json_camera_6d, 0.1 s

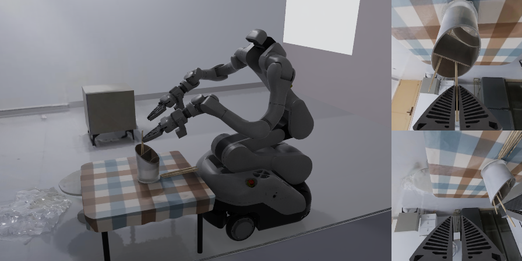R -258 -72 2047, -71 67 -24, 49 21 -85, 17. L -258 46 1825, -85 52 8, 17 42 -89, 4. Camera 897, 0 -94 -34
{"right": {"position": [-0.258, -0.072, 2.047], "rotation": [0.512, 0.716, 0.474, 0.489, 0.211, -0.847], "gripper": 0.017}, "left": {"position": [-0.258, 0.046, 1.825], "rotation": [0.501, 0.742, 0.446, 0.175, 0.418, -0.892], "gripper": 0.004}}

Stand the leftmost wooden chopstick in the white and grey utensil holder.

{"right": {"position": [-0.258, -0.072, 2.047], "rotation": [0.514, 0.716, 0.473, 0.489, 0.209, -0.847], "gripper": 0.018}, "left": {"position": [-0.262, 0.059, 1.830], "rotation": [0.507, 0.737, 0.448, 0.176, 0.420, -0.890], "gripper": 0.000}}
